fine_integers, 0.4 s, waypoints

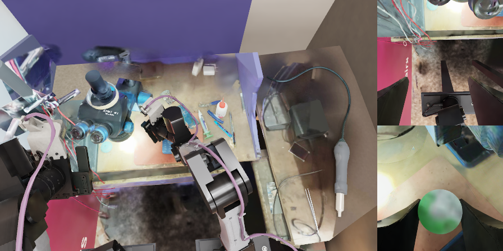R 435 69 27, 62 66 -42, 73 -68 -1, 49. L 199 215 295, 61 -1 -79, -2 -100 0, 79. Camera 39 -48 884, 41 -2 -91, -8 -100 -1
43486,6868,2725,-21451,-9173,-13613,4944,19857,21473,29535,29670,-238,10082,7945

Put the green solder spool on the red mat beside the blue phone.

43548,7666,2725,-21267,-9276,-13679,687,19851,21484,29518,29656,-268,10190,8024
